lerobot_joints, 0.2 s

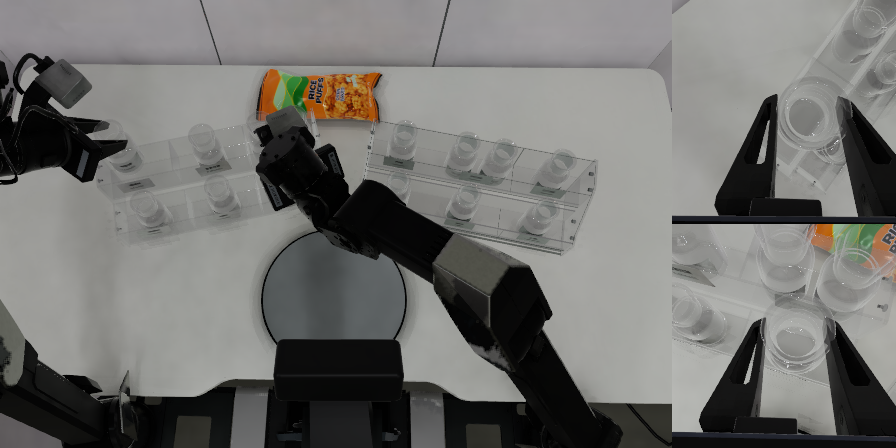R joints 54 131 -119 28 -18 15, 370 86 146, 67 41 -62, 51 -86 -1, 37. L joints 11 100 -95 51 -33 41, 372 320 204, 55 -44 -71, -62 -78 0, 38. Camera 0 -1 865, 36 2 -93, 3 -100 -1
{"right_j1.pos": 54.1, "right_j2.pos": 130.9, "right_j3.pos": -118.9, "right_j4.pos": 28.4, "right_j5.pos": -17.7, "right_j6.pos": 15.2, "right_grip.pos": 38, "left_j1.pos": 10.9, "left_j2.pos": 100.5, "left_j3.pos": -94.7, "left_j4.pos": 51.2, "left_j5.pos": -33.0, "left_j6.pos": 40.6, "left_grip.pos": 39}

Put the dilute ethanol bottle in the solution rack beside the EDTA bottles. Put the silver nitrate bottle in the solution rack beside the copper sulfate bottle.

{"right_j1.pos": 54.0, "right_j2.pos": 131.0, "right_j3.pos": -119.3, "right_j4.pos": 28.8, "right_j5.pos": -17.7, "right_j6.pos": 15.0, "right_grip.pos": 20, "left_j1.pos": 10.9, "left_j2.pos": 100.0, "left_j3.pos": -93.9, "left_j4.pos": 50.3, "left_j5.pos": -33.0, "left_j6.pos": 40.4, "left_grip.pos": 20}
